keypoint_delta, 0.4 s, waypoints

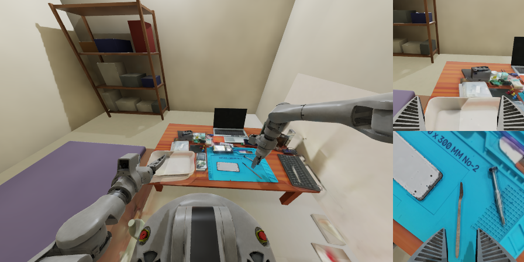R 396 620 462, 0 100 0, 80 0 59, 45. L -221 427 367, 1 37 93, 100 -1 -1, 119. Base. Camera 689, 0 59 81, 100 0 0

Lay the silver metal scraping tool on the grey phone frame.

R504501496503501502497501495 B500500500
